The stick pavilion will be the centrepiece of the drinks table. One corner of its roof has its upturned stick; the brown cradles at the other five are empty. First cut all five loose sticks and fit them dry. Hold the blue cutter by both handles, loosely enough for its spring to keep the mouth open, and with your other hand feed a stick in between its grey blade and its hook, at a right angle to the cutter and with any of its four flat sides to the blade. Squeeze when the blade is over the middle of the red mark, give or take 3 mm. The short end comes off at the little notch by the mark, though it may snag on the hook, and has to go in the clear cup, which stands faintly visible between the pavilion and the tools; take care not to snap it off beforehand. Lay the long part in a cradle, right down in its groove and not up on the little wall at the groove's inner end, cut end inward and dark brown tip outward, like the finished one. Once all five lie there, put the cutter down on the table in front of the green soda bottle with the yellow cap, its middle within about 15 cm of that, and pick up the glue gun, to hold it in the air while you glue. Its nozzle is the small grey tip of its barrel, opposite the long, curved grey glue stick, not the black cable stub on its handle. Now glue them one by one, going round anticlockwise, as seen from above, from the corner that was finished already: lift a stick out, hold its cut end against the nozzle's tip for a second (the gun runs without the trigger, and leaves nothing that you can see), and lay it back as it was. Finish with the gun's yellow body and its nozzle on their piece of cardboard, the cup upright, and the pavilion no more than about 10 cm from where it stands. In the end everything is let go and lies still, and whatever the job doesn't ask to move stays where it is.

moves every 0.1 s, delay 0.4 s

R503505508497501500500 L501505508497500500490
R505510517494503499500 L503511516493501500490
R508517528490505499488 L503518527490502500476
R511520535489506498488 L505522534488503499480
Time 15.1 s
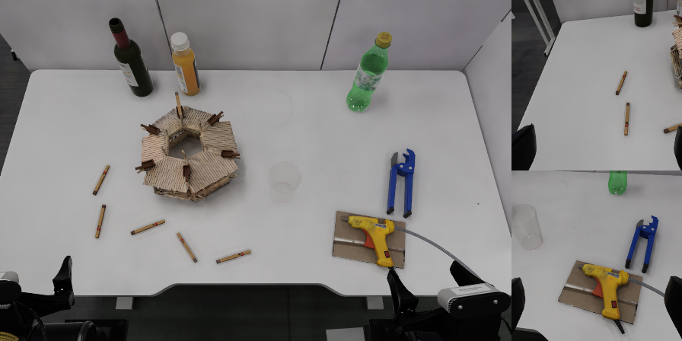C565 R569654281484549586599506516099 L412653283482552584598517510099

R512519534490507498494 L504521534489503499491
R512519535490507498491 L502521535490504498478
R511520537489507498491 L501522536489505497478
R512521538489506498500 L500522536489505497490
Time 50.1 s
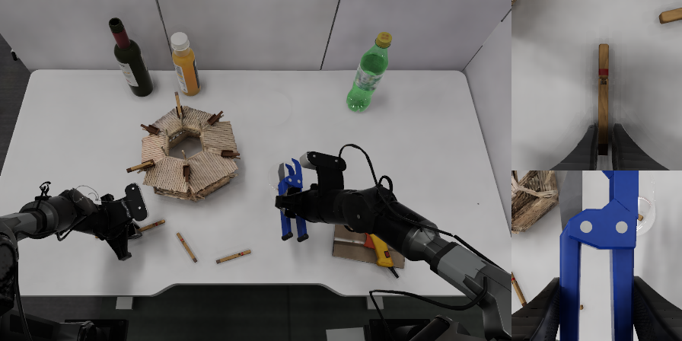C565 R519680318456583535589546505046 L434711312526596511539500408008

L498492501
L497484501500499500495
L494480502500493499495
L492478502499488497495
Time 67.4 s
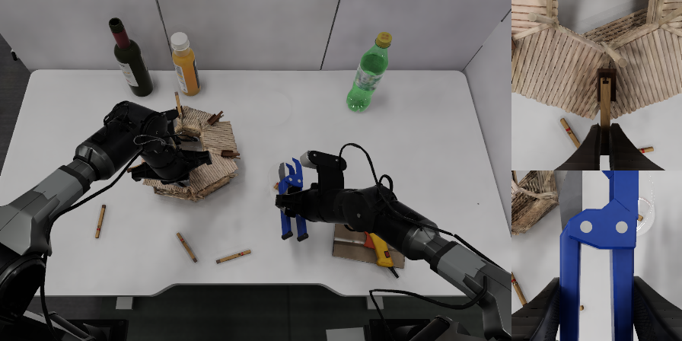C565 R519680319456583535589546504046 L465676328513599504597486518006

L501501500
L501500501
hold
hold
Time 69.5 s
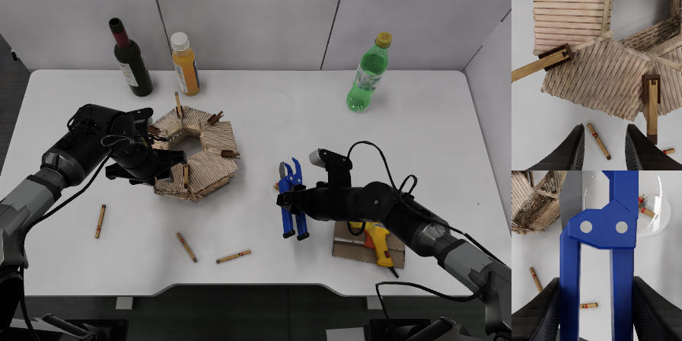C565 R519679319444577532582558504046 L453674328514599508598485514030

L461518494502505506500
L470513495502504505500
L471514496502504504505
L468518497502504504505
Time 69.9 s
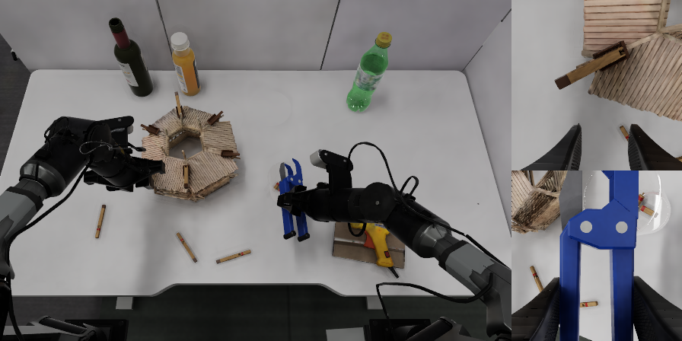C565 R519679318444576531581558504046 L442678326511599510599488509034

L463522497502504504500
L473517498502504503500
L475520499502504503500
L476522499502504503500
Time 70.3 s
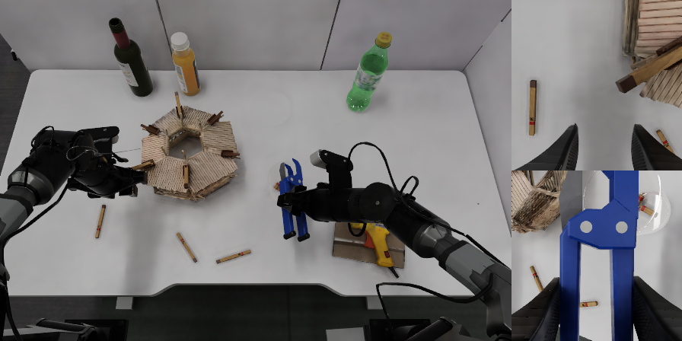C565 R519679318444576531581558504046 L432683324507599510600492506039

L475523498501504503500
L479520498501504503500
L484515499501503502500
L488513499501503502500
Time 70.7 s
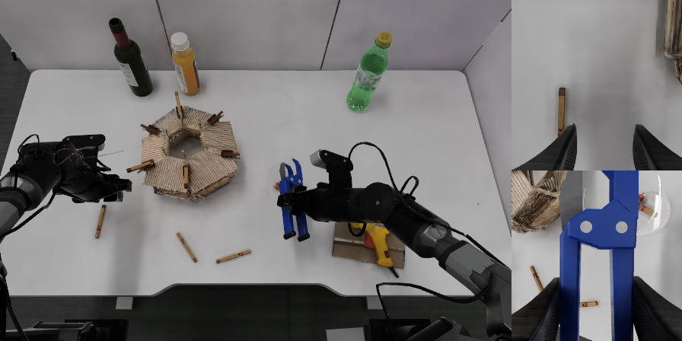C565 R519679318444576531581558504046 L423689324505599512600495501040

L491513499
L493512498
L494511498499501501500
L494510498499502501500
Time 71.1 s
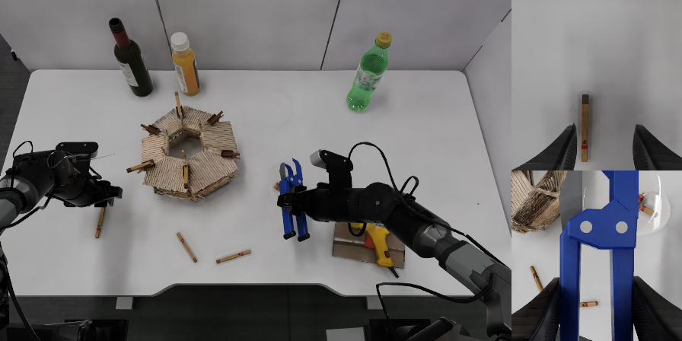C565 R519679318444576531581558504046 L416695324503599513600498497040

L494510498
L494510498500502501500
L495508498
L497505498
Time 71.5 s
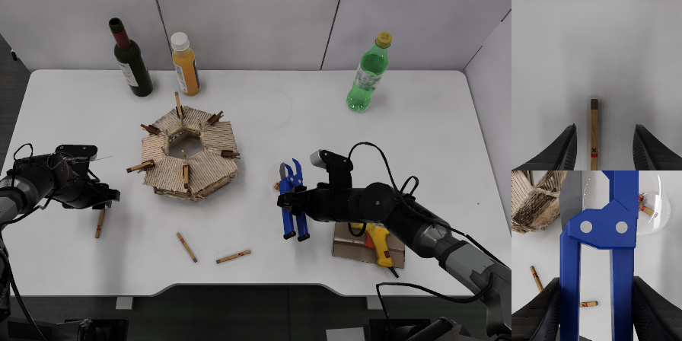C565 R519679318444576531581558504046 L414698324502599514600499495040

L499503497
L499503497
L499503497
L499502497
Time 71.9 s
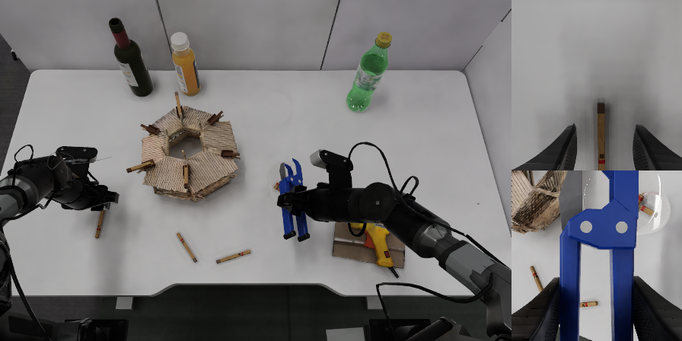C565 R519679318444576531581558504046 L413701325502599514600499493040

L500502498
hold
hold
hold
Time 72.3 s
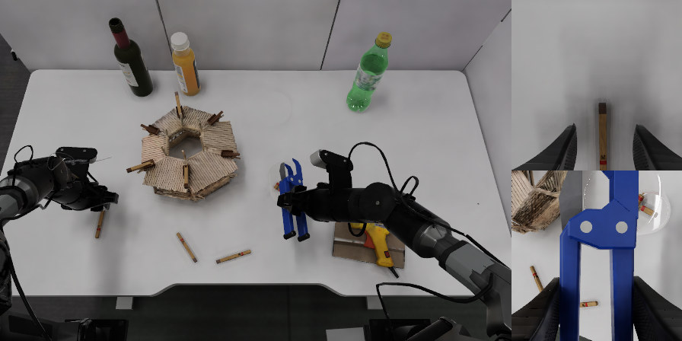C565 R519679318444576531581558504046 L412701324501599514600500493040

L501508500500499500489
L501515501500498500489
L501517502500498500495
L501515502500498500494
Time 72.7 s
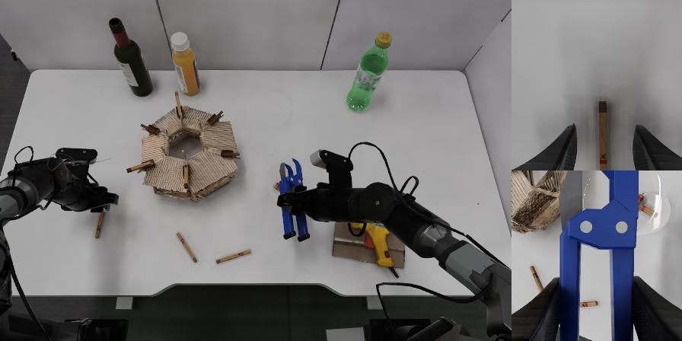C565 R519679318444576531581558504046 L412701324501599514600500493040

L501512502501499500494
L501510502
L501509502
L502508502
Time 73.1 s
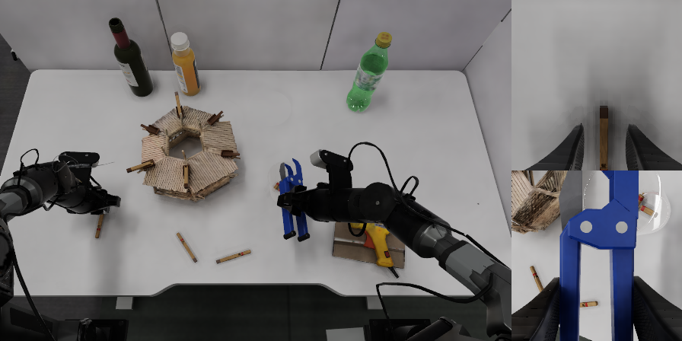C565 R519679318444576531581558504046 L412706324501599513600500495028

L502508502
L502508502
L502505501
L502502501
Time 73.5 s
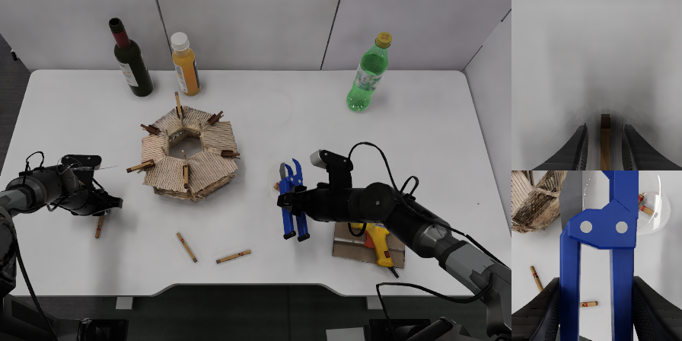C565 R519679318444576531581558504046 L412709324501599514600500496024

L502502501
L502502501
L502502501
L502502501
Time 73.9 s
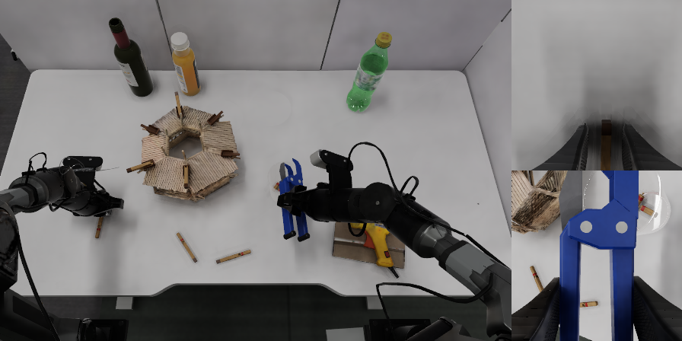C565 R519679318444576531581558504046 L412711325501599514600500496024

L502502501
L502502501
L502502501500500500476
L502502501500500500476
L501502500500500500490
L500502500499500500495
L500502500499500500495
L500502500499500500495
L501493500
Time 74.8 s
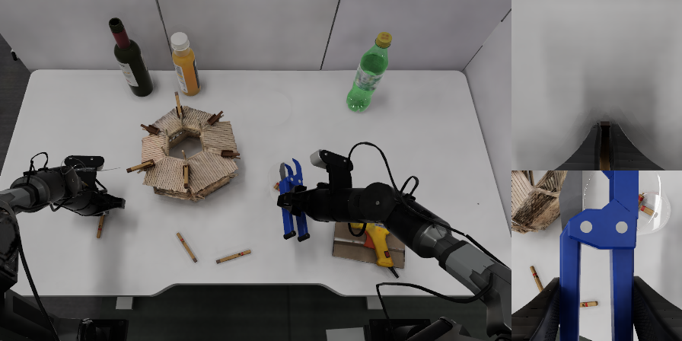C565 R519679318444576531581558504046 L413711325501599514600499495006

L501485500500501501495
L508478499501506500495
L514471499504512500495
L523464500505519499495
L530461498504523498495
L538456497503525495495
L542452498502525494495
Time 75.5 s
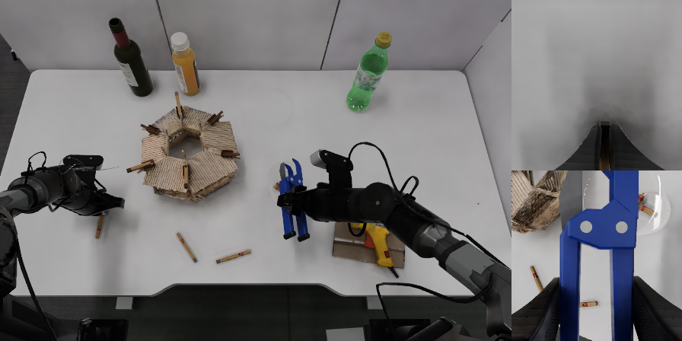C565 R519679318444576531581558504046 L414708324501599514600499494006

L548448500502524491495
L551446501502523489495
L555447502503522486495
L557449502504521485495
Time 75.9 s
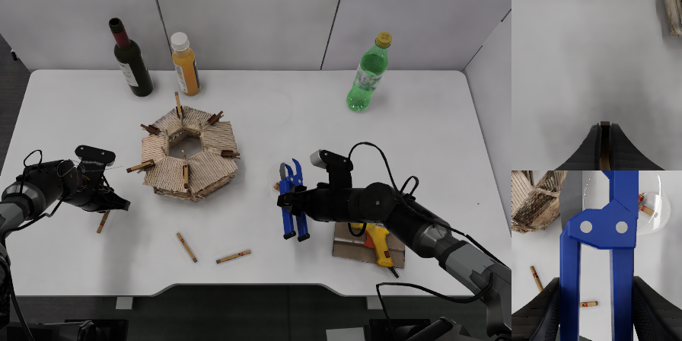C565 R519679318444576531581558504046 L423697324508598517595497470006

L560452504506519483495
L561453505507519482495
L555459507507516483495
L549465507506514485495
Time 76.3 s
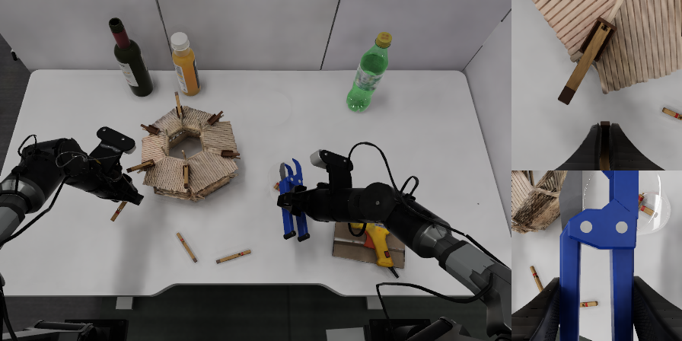C565 R519679318444576531581558504046 L439682326524596515584487448006

L544472506505513487495
L543476507506512487495
L544476509507512487495
L543477510507512487495
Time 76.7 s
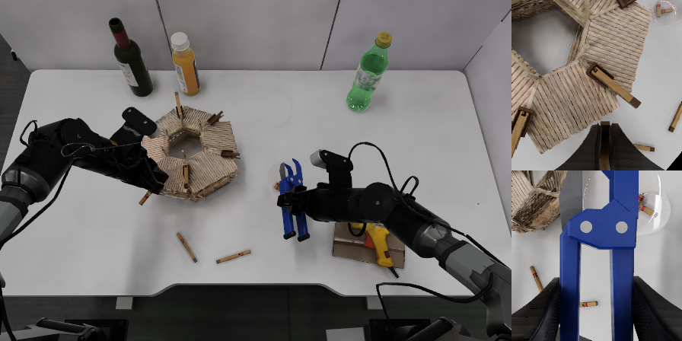C565 R519679318444576531581558504046 L457669329544589516570478432006

L543478512508511487495
L543479514509511487495
L541481514510510487495
L541482515511511487495
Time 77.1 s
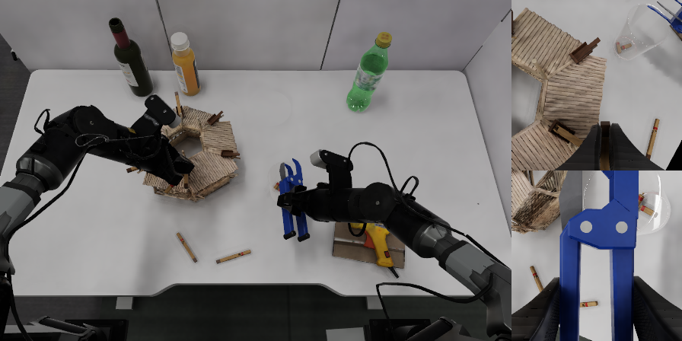C565 R519679318444576531581558504046 L470664332557581514558473423006

L543484516512512487495
L538485515511511489495
L539487515513512489495
L540488515515513489495
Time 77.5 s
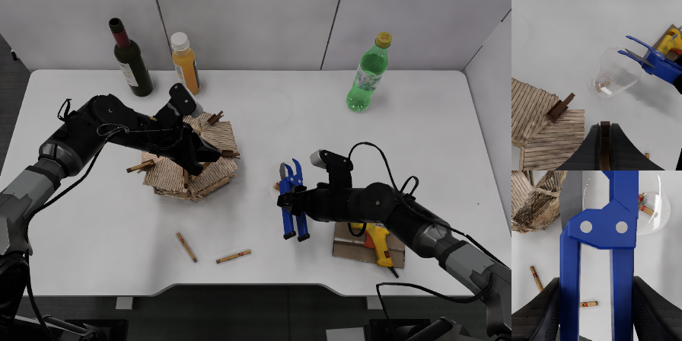C565 R519679318444576531581558504046 L483660337569572513545472415006

L532489511512511491495
L531490510513512491495
L530491509513513491495
L525491506512512492495
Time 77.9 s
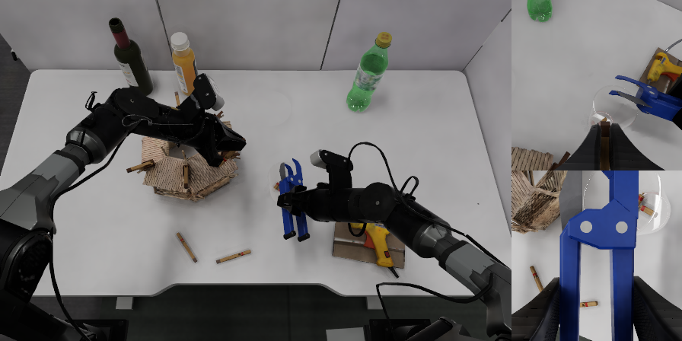C565 R519679318444576531581558504046 L495659343578562512532478408006

L523491502511512493495
L522491499510512494495
L520490497508511494495
L517492494505508495495
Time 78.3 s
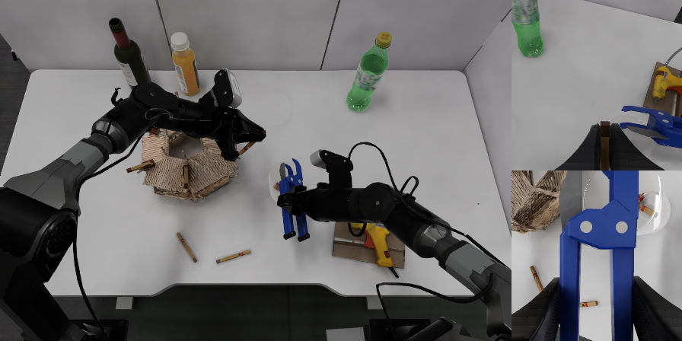C565 R519679318444576531581558504046 L505660348584554510520488403006

L515493493503505496495
L514493492502504497495
L513493493501503498495
L512493495501502498495
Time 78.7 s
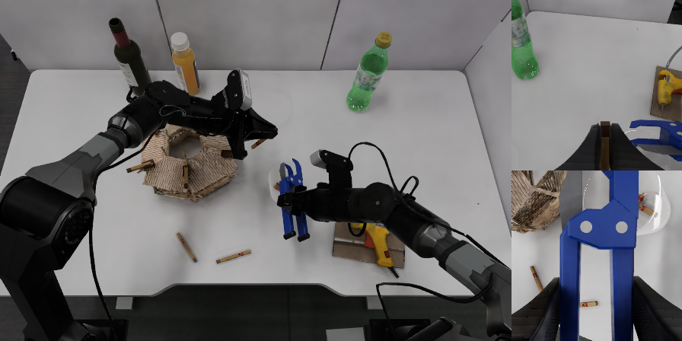C565 R519679318444576531581558504046 L510662350586550507510496401006

L511493496501501498495
L510492497502501497495
L508491497502501497495
L506490497501502498495
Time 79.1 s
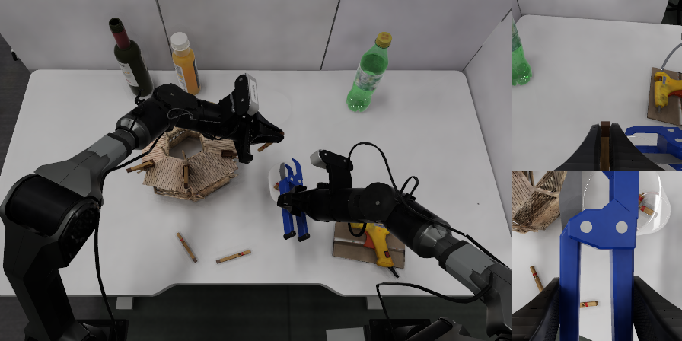C565 R519679318444576531581558504046 L513663348587549505508496400006

L505491496501502498495
L505491496501502498495
L504490495501502498495
L504490495501502498495
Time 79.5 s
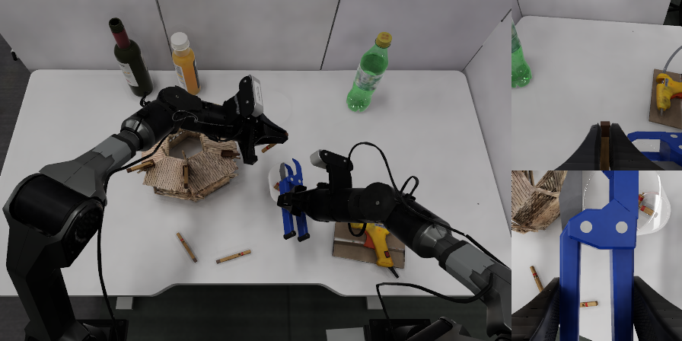C565 R519679318444576531581558504046 L515664348587549506508497400006

L503491496
L503491497
L502492498
L501493498
L500496499
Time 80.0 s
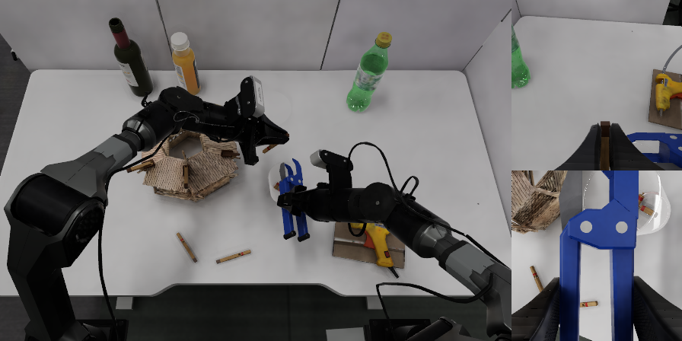C565 R519679318444576531581558504046 L516664348587549505508497400006

L500498499
hold
hold
hold
